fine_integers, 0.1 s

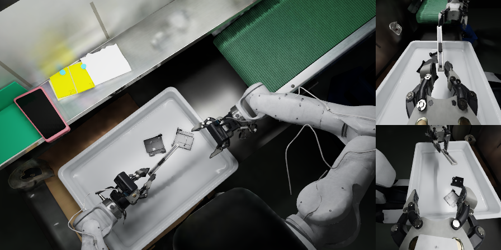R 337 -147 184, 3 93 -38, 100 -3 0, 101. L 357 46 173, 16 -97 -20, -99 -16 0, 16. Camera 204 3 1305, 19 -13 -97, -58 -81 0
33709,-14739,18369,-15130,-14707,-10239,10107,35728,4593,17330,14862,-12629,12170,1564

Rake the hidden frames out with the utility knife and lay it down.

33666,-14871,18315,-15158,-14718,-10242,10156,35062,2066,14825,13738,-13775,10972,0
